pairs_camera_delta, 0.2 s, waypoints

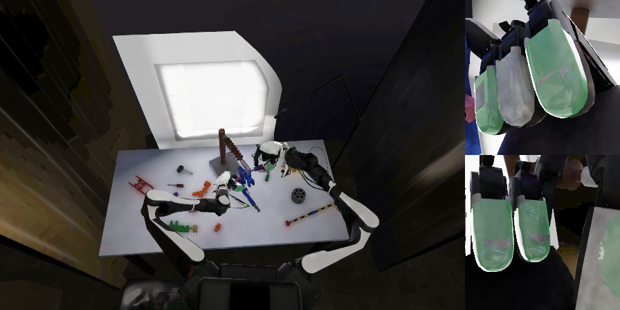R 115 57 1208, -83 55 11, 43 75 -50, 18, tips 45 98 72, 49 54 77, 24 79 11, 36 79 -5, 51 78 -21. L 48 143 1330, 86 -12 50, -47 -55 69, 15, tips 21 -95 66, 22 -52 69, 16 -78 7, 32 -76 -5, 50 -74 -17. Camera 1306, 0 -56 -83

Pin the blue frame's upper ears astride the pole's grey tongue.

R: position x=-11 y=+1 z=-6 rotation rx=+1.7 ry=+0.4 rz=-2.6 grip=-18 thumb thumb_x=+0 thumb_y=+1 thumb_z=+0 index index_x=+0 index_y=+0 index_z=+0 | L: position x=+0 y=+0 z=+0 rotation rx=-0.1 ry=+0.0 rz=+0.0 grip=-15 thumb thumb_x=+0 thumb_y=+0 thumb_z=+0 index index_x=+0 index_y=+0 index_z=+0
